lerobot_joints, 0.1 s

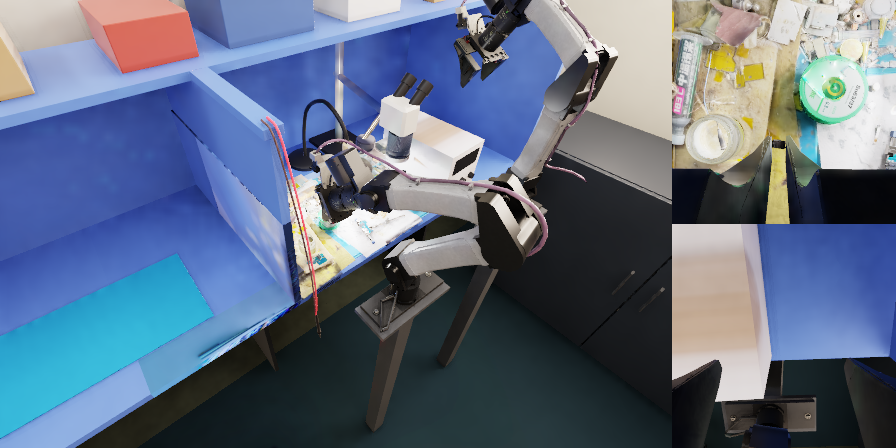R joints -12 84 111 -87 -5 -9, 274 -280 307, 50 -1 -86, -3 -100 -1, 87. L joints 12 48 27 -18 6 8, 257 267 93, 78 4 -62, 2 -100 -4, 9. Camera -284 658 713, 56 -44 -70, -62 -79 0
{"right_j1.pos": -12.1, "right_j2.pos": 84.4, "right_j3.pos": 111.1, "right_j4.pos": -86.8, "right_j5.pos": -5.5, "right_j6.pos": -9.0, "right_grip.pos": 100, "left_j1.pos": 11.6, "left_j2.pos": 47.8, "left_j3.pos": 26.7, "left_j4.pos": -18.0, "left_j5.pos": 6.4, "left_j6.pos": 8.0, "left_grip.pos": 11}

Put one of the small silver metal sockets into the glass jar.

{"right_j1.pos": -12.1, "right_j2.pos": 84.4, "right_j3.pos": 111.1, "right_j4.pos": -86.8, "right_j5.pos": -5.5, "right_j6.pos": -9.0, "right_grip.pos": 100, "left_j1.pos": 23.5, "left_j2.pos": 52.7, "left_j3.pos": 33.0, "left_j4.pos": -19.9, "left_j5.pos": 17.1, "left_j6.pos": 19.3, "left_grip.pos": 0}
